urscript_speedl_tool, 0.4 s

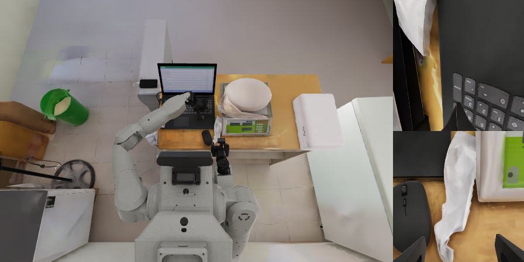R 145 1184 292, 0 62 79, 100 1 0, 63. L 79 1201 537, 60 80 -1, -80 60 -1, 0. Camera 1338, 0 95 30, 100 0 0

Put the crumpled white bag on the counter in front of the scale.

speedl(in_tool([-0.001, -0.002, 0.001, 0.00, 0.00, 0.01]), a=5) # right
rq_move(78) # right
speedl(in_tool([-0.001, -0.001, -0.001, 0.00, 0.00, 0.00]), a=5) # left
rq_move(255) # left
